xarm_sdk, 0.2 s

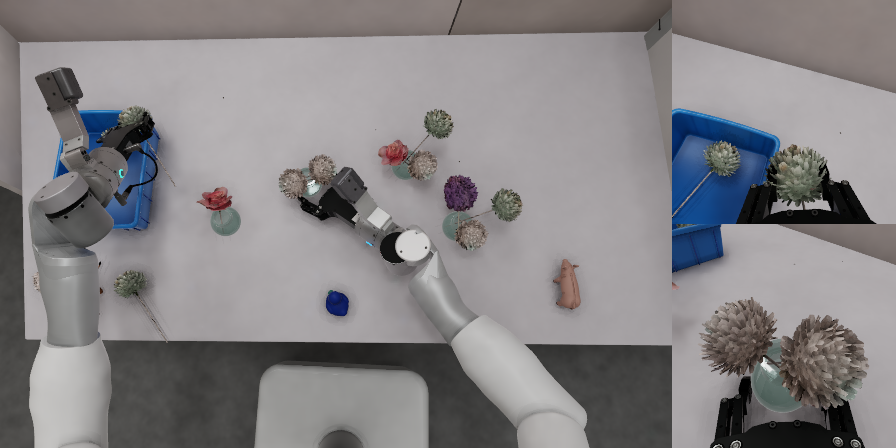R 603 20 23, 64 69 -34, 74 -68 0, 60. L 682 321 169, 79 3 -62, 20 -95 22, 36. Camera 295 -15 895, 25 -1 -97, -4 -100 0
right.set_servo_cartesian([602.9, 20.3, 23.5, 179.6, -70.0, 47.9])
right.set_gripper_position(700)
left.set_servo_cartesian([682.4, 321.3, 169.0, 160.6, -49.3, 27.0])
left.set_gripper_position(423)

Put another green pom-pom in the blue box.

right.set_servo_cartesian([603.0, 20.2, 23.4, 179.5, -69.9, 48.0])
right.set_gripper_position(549)
left.set_servo_cartesian([678.5, 359.4, 163.8, 163.1, -45.6, 27.2])
left.set_gripper_position(209)
